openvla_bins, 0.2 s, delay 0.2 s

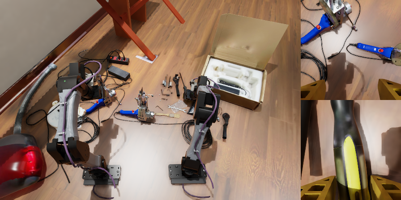R 262 -20 1167, -24 13 96, 96 18 21, 34. L -273 -23 851, 14 15 98, 98 -14 -12, 53. Camera 981, -2 -56 -83

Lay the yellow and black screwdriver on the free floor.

133 115 115 129 127 128 0 128 128 128 128 128 128 142
